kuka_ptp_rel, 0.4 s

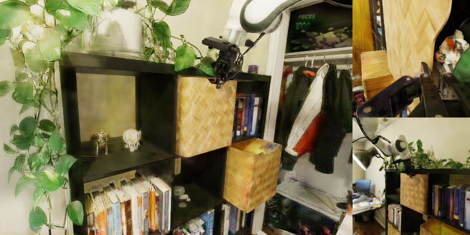R joints 6 -11 5 -123 -8 132 107, 577 85 652, 35 -4 -93, 94 -2 35, 12. Camera 78 695 646, 77 -61 -18, -61 -79 3

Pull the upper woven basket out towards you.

PTP_REL {A1 0.20, A2 -3.46, A3 0.27, A4 -3.08, A5 -0.12, A6 -0.20, A7 0.76}
GRIP(0.0)
